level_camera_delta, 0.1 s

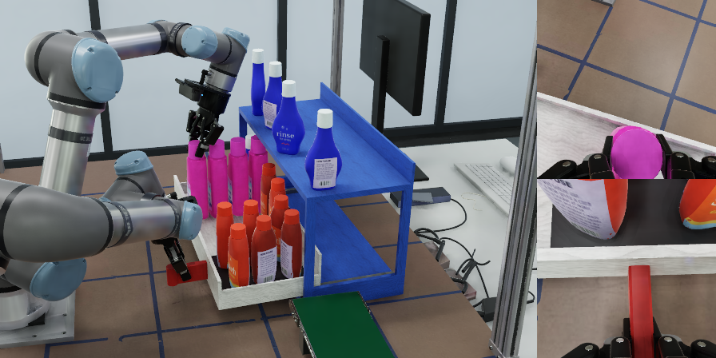R -196 939 1451, 30 95 8, 27 0 -96, 18. L -191 759 1758, -35 91 -24, -56 0 83, 42. Camera 1005, 0 43 90, 100 0 0

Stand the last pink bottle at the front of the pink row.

R501496500501500500483 L501505499500500500511
